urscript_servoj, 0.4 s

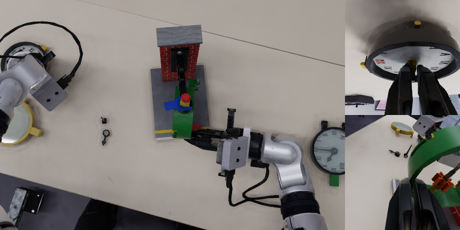R joints -38 -38 36 31 29 -41 68, 264 -41 79, -1 98 -22, 91 9 40, 5. L joints -64 60 -64 32 45 -14 -60, 361 319 29, 30 40 -86, -80 60 0, 8. Camera 142 -30 848, 20 4 -98, 18 -98 0
servoj([-0.6678, -0.6695, 0.6329, 0.5327, 0.5139, -0.7156, 1.1876]) # right
rq_move(241) # right
servoj([-1.1233, 1.0553, -1.1215, 0.5669, 0.7804, -0.2453, -1.0399]) # left
rq_move(231) # left

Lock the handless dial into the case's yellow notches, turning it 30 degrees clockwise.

rq_move(255) # right
servoj([-1.1556, 1.1143, -1.0987, 0.4965, 0.7479, -0.2706, -1.1096]) # left
rq_move(255) # left
